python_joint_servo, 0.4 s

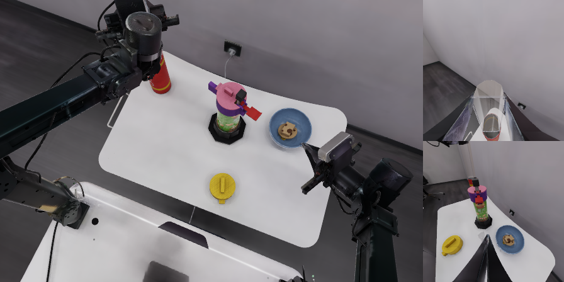R joints -9 76 42 -7 -60 -39, 338 -214 240, 51 79 -34, 84 -54 -1, 0. L joints -25 90 78 -2 -59 -13, 466 254 389, 81 55 -19, 56 -83 -1, 50. Camera 75 -68 912, 28 10 -95, 34 -94 0
right.servo_j([-0.151, 1.330, 0.738, -0.122, -1.050, -0.681])
right.gripper.move(0.000)
left.servo_j([-0.432, 1.576, 1.358, -0.033, -1.027, -0.232])
left.gripper.move(0.050)

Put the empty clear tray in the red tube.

left.servo_j([-0.431, 1.588, 1.234, 0.114, -1.032, -0.240])
left.gripper.move(0.009)
